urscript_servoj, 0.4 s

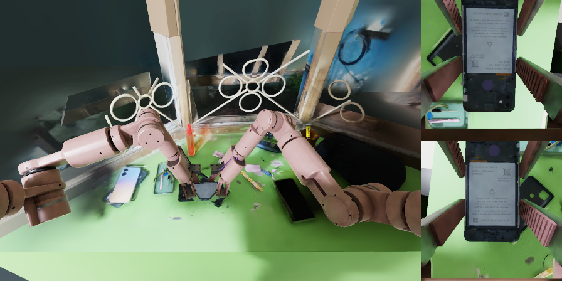R joints -42 107 99 -54 16 92 -75, 482 2 96, -4 44 -90, 100 9 0, 71. L joints -138 -95 143 -76 -45 81 14, 479 50 99, 2 -33 -94, -100 -8 1, 72. Torso joints 14. Base. Camera 59 1 699, 75 0 -66, 0 -100 0
servoj([-0.7417, 1.8597, 1.7309, -0.9503, 0.2828, 1.6051, -1.3109]) # right
rq_move(31) # right
servoj([-2.4146, -1.6544, 2.4902, -1.3261, -0.7802, 1.4214, 0.2487]) # left
rq_move(30) # left
set_torso([0.014])
set_base([0.000, 0.000, 0.0000])

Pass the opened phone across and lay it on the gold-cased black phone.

servoj([-0.7417, 1.8597, 1.7309, -0.9505, 0.2764, 1.6043, -1.3131]) # right
rq_move(159) # right
servoj([-2.4136, -1.6544, 2.4912, -1.3293, -0.7761, 1.4217, 0.2387]) # left
rq_move(0) # left
set_base([0.000, 0.000, -0.0001])
